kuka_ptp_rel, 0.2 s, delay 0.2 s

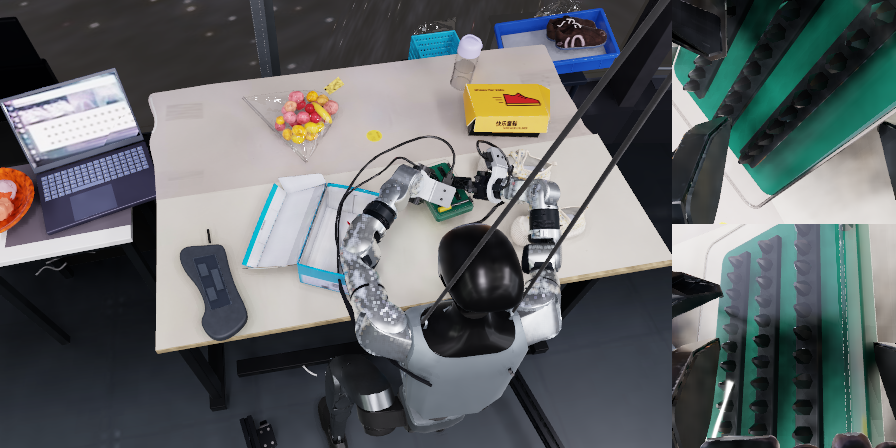R joints -59 -35 -6 30 59 76 10, 419 -121 73, 59 61 -52, 23 -75 -62, 64. L joints -84 21 -56 41 15 -2 -58, 420 -48 69, 42 -47 -78, -62 48 -62, 59. Camera -326 255 1088, 55 -6 -84, -11 -99 0

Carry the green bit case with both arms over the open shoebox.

R: PTP_REL {A1 -0.16, A2 -0.28, A3 0.64, A4 0.42, A5 -0.38, A6 -0.41, A7 1.07}
R: GRIP(62.3)
L: PTP_REL {A1 -0.21, A2 -0.13, A3 -0.02, A4 0.44, A5 -0.05, A6 -0.32, A7 0.06}
L: GRIP(57.7)
